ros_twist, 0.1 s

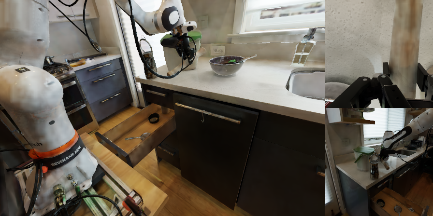R 737 -18 89, 31 -6 -95, 30 95 4, 39. Camera -18 -499 312, 61 61 -51, 65 -75 -13

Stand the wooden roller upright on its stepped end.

twist: {linear: {x: -0.011, y: -0.041, z: 0.077}, angular: {x: -0.37, y: -0.60, z: -0.25}}
gripper: {position: 0.000}
